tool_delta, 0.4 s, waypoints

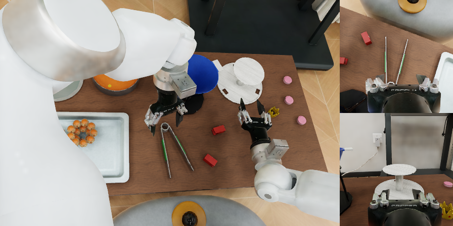R 411 783 426, 2 24 97, 100 0 -2, 55. L 123 765 295, 12 94 -32, -90 -4 -44, 78. Camera 1068, 16 90 41, 98 -18 0

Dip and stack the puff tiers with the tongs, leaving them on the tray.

R500500500500500500501 L503480515499505514501
